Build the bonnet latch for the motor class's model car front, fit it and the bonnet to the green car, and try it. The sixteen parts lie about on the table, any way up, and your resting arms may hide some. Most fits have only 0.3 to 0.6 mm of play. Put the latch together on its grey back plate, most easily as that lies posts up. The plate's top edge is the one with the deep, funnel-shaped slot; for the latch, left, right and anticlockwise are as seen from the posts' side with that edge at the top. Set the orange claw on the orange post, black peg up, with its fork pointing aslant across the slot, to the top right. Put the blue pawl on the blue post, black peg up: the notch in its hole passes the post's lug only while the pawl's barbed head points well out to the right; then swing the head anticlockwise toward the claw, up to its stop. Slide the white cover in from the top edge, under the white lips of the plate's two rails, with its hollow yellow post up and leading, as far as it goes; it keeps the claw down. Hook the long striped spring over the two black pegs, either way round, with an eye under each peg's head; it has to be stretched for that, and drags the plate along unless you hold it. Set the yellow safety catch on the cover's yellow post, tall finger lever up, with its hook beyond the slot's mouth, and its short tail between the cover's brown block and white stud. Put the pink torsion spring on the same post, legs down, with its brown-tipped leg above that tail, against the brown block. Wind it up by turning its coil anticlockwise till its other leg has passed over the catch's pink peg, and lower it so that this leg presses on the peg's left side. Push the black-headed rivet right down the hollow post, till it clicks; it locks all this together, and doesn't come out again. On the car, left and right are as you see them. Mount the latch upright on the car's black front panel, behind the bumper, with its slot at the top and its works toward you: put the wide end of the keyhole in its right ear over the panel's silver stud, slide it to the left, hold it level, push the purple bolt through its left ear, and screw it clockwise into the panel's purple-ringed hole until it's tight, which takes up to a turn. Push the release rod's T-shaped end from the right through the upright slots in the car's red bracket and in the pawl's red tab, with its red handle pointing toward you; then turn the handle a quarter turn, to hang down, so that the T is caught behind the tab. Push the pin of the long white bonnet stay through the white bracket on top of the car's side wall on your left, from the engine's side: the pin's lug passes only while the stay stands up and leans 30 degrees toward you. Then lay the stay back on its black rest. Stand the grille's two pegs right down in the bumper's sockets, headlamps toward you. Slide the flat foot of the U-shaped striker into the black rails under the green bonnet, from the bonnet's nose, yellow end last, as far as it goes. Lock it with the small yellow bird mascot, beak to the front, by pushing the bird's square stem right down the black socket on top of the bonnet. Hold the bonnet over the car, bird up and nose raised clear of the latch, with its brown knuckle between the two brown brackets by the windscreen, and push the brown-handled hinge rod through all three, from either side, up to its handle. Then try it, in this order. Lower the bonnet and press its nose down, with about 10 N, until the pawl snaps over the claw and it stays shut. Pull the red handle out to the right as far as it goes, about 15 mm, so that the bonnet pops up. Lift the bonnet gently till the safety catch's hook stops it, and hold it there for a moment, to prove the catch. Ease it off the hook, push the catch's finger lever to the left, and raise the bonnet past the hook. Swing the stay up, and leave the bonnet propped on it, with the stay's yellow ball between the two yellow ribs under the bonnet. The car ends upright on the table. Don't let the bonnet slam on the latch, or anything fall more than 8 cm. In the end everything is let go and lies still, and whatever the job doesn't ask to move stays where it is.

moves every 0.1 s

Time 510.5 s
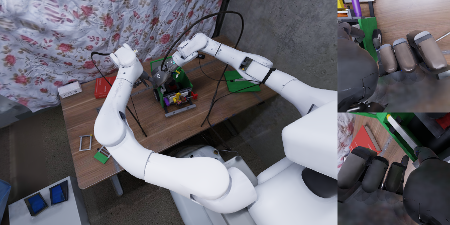C559 R488695416497583556597489522017e591629378 L472678400560574469434567534048e458616300

L480496478505500505509
L474496472506499505500
L476502472506499505509
L476508472506499505509
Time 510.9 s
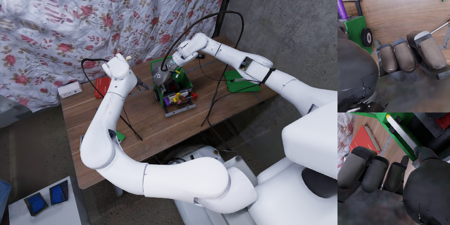C559 R489695416497583556597489522017e591629378 L462677389554581477429558540061e452617284

L477512472505500505500
L487508482503500503500
L487509482503500503508
L482511478505500504508
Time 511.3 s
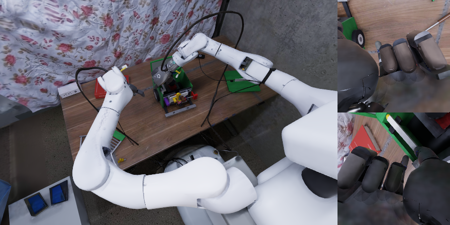C559 R489695415497583556597489522017e591629378 L455681381549586482426551543068e450619271

L475515472505499504500
L486511482503499502500
L487512482503499503508
L483514479505500504508
